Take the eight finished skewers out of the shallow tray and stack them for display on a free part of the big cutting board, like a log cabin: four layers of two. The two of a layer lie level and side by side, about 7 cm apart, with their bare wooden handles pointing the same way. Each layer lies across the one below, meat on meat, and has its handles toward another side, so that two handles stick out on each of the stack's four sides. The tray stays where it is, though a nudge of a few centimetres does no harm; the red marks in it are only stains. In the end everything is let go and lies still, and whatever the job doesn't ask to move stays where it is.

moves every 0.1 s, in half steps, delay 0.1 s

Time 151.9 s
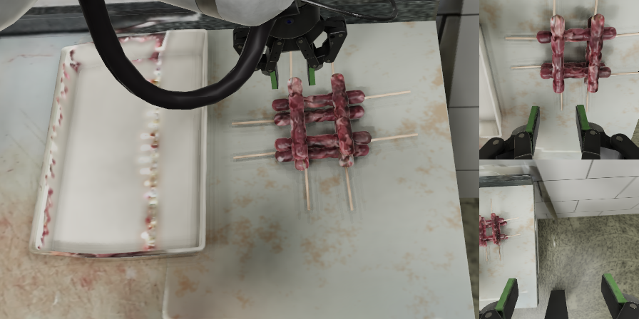C560 R587579338501588548600501495090e566536190 L498666375500600499600500504044e459523297

done
